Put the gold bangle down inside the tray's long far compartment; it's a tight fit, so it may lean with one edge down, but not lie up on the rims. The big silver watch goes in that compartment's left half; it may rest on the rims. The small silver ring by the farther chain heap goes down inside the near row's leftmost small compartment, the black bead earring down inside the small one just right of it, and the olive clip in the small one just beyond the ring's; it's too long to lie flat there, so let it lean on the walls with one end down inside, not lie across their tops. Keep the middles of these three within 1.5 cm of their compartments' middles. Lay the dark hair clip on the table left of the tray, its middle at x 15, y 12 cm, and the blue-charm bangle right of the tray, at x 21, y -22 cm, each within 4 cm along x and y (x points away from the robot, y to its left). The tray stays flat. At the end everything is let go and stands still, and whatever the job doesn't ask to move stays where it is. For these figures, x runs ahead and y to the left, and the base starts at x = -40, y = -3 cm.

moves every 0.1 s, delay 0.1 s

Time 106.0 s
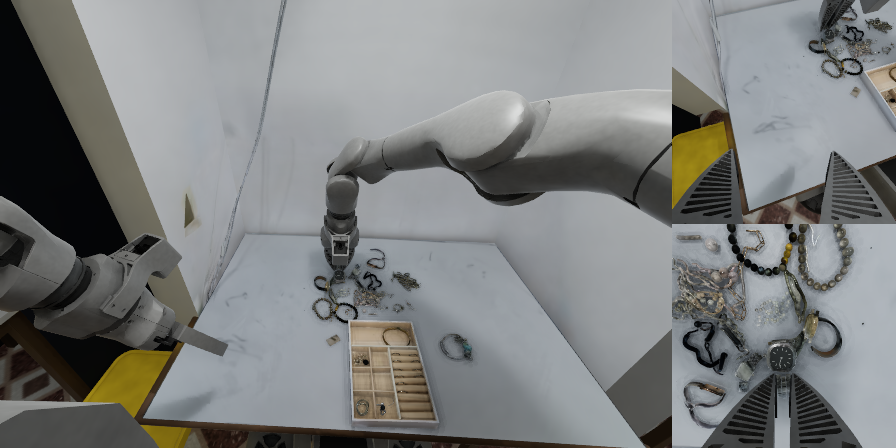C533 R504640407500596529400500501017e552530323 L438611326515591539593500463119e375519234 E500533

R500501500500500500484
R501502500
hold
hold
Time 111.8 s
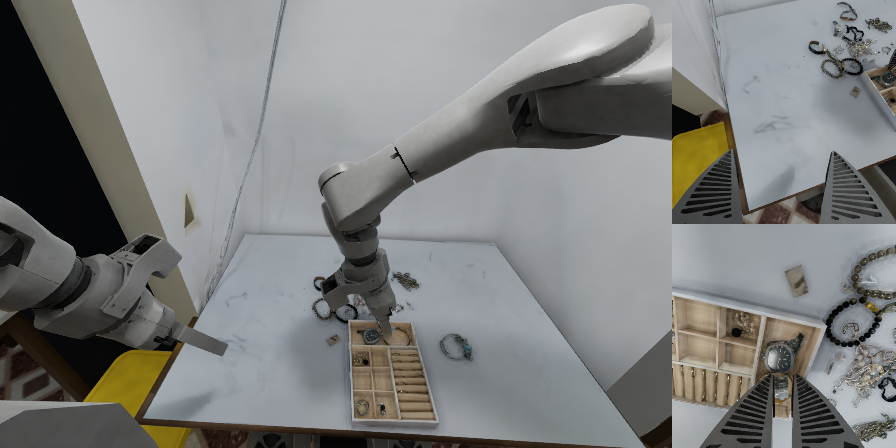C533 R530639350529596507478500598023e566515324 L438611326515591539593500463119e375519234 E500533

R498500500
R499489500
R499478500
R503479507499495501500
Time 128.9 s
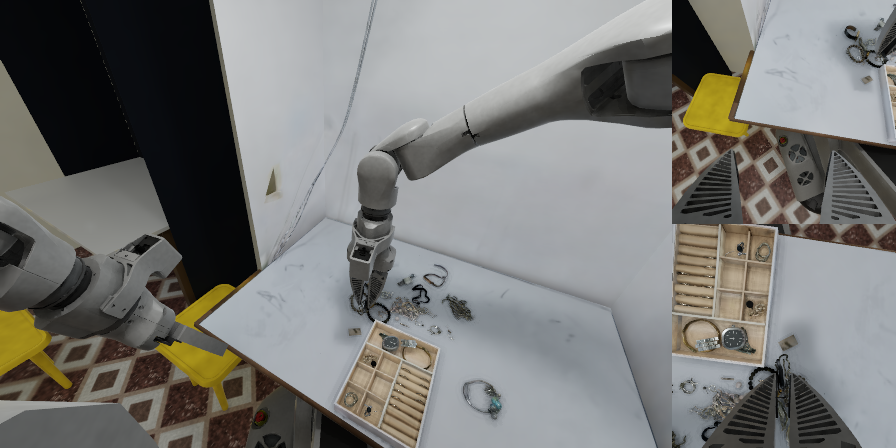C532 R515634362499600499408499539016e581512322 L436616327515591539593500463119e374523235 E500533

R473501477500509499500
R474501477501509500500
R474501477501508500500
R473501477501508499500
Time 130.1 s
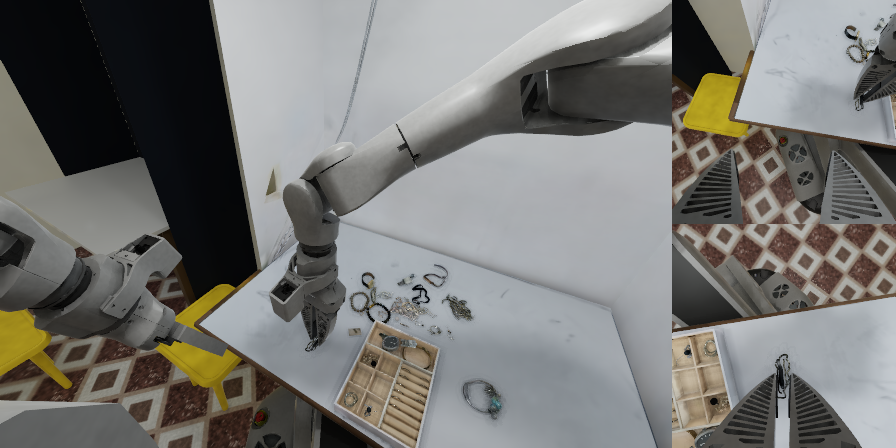C532 R490639342499600500422500562016e564517326 L436616327515591539593500463119e374523235 E500533

R502517501
R502514501
R503513501
R503512501
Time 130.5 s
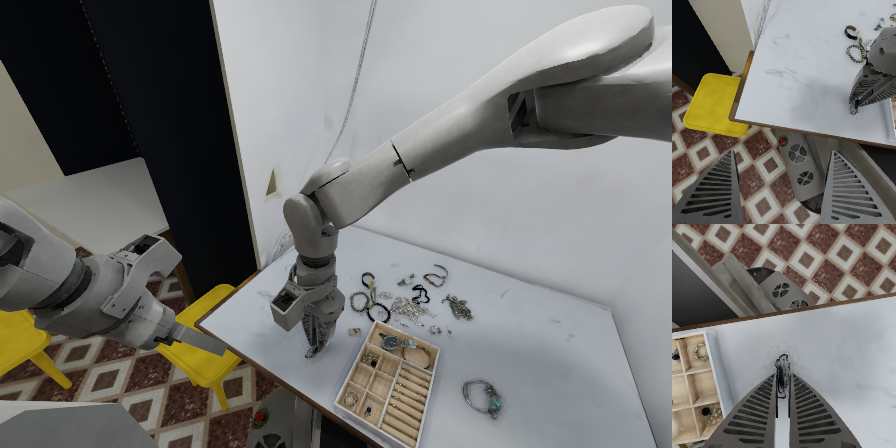C532 R490644342499600500422500562016e563520326 L436616327515591539593500463119e374523235 E500533

R502511501
R502509501
R503509501
R503510501
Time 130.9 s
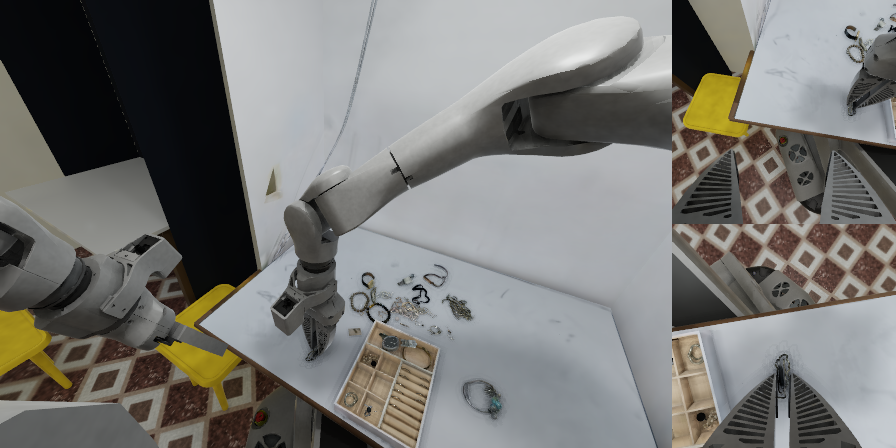C532 R490646342500600500422500563016e563522326 L436616327515591539593500463119e374523235 E500533

R502508500
R502505500
R502504501
R502504501
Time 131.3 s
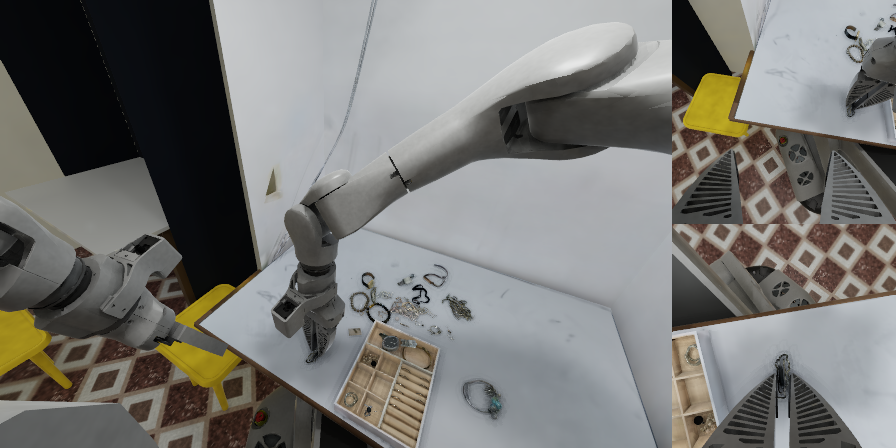C532 R490647342500600500422500563016e563522326 L436616327515591539593500463119e374523235 E500533

R502504501
R502502501
R501501501
hold
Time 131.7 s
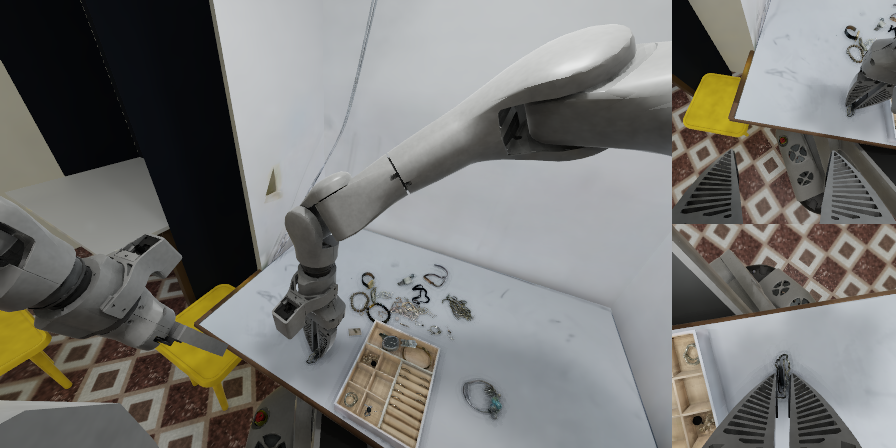C532 R491648342500600500422500562016e563523326 L436616327515591539593500463119e374523235 E500533

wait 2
R500501500500500500514
R500501500500500500512
R500500500500500500507
hold
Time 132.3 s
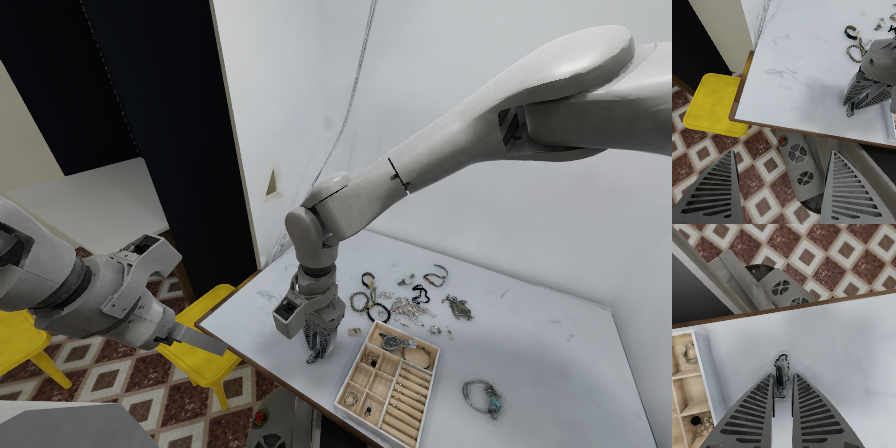C532 R490648342500600500422499562024e563522326 L436616327515591539593500463119e374523235 E500533

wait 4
R501490499
R501479499
R501469503499500500495
R502466506500500501495
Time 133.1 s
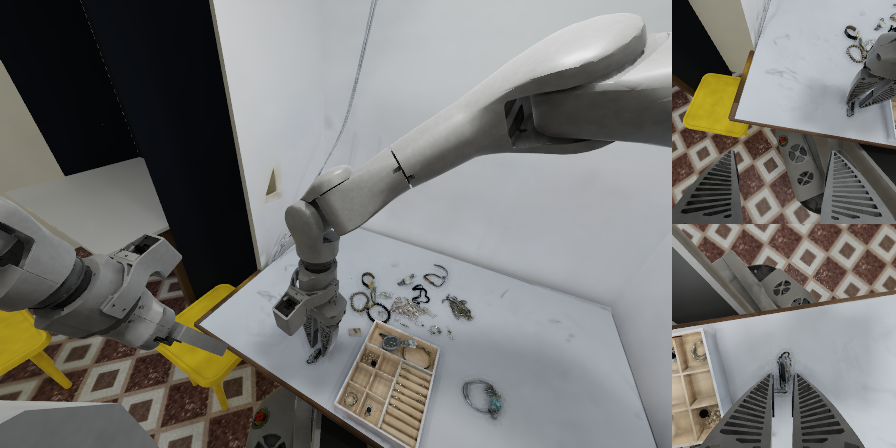C532 R492642342501600500422500562024e565519326 L436616327515591539593500463119e374523235 E500533

R509477516500496501494
R517489524499491501500
R519495527500491500500
R519496527500492500500
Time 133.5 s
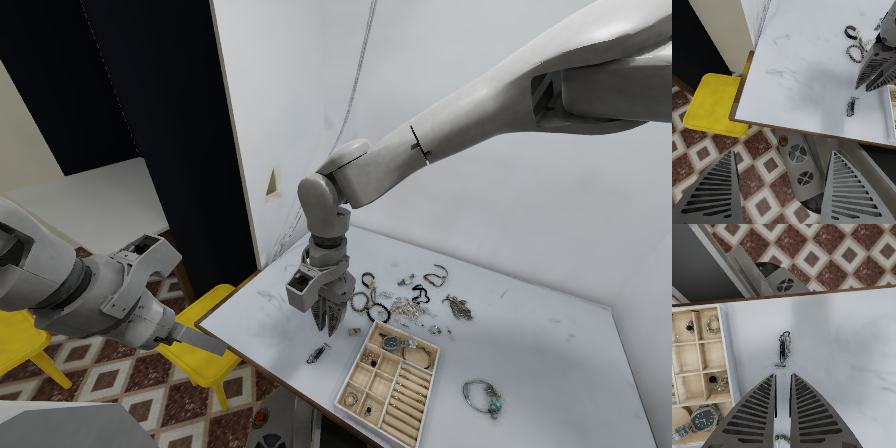C532 R497637350499600500416500554018e570516325 L436616327515591539593500463119e374523235 E500533

R520497529500492500500
R521497529499492500500
R521499528499491500500
R522500528499491500500
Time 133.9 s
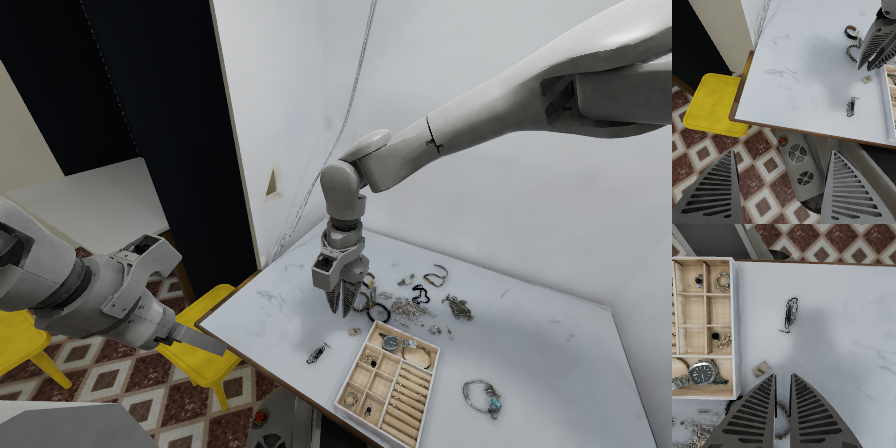C532 R505636362500600500410500543018e574517324 L436616327515591539593500463119e374523235 E500533

R522500526499491500500
R522500527499491500500
R522501527499491500500
R522501527499491500500
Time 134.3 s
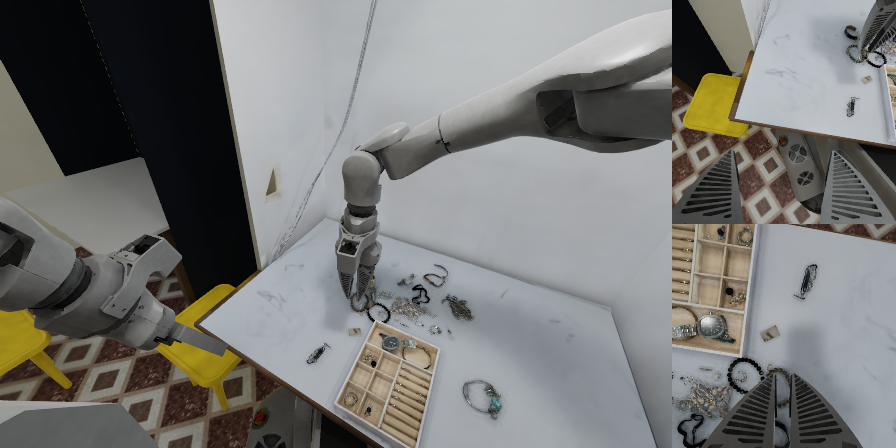C532 R514636374499600499405500530018e575521324 L436616327515591539593500463119e374523235 E500533

R521501524499491500500
R517501521500492500500
R512500518500494500500
R506499514499495501500
